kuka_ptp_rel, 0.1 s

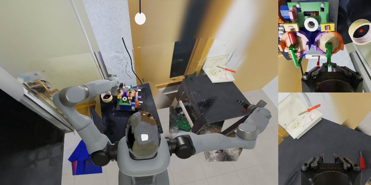R joints -99 -5 22 40 121 -30 -33, 388 -894 87, 70 -16 -70, -54 -75 -37, 27. L joints 106 68 -54 -103 15 -17 25, 590 145 189, 50 -8 -86, 14 99 -1, 10. Camera -173 16 1247, 54 -3 -84, -8 -100 -2

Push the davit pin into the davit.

R: PTP_REL {A1 1.45, A2 -2.43, A3 -5.27, A4 2.24, A5 1.79, A6 1.27, A7 2.97}
R: GRIP(27.5)
L: GRIP(0.0)
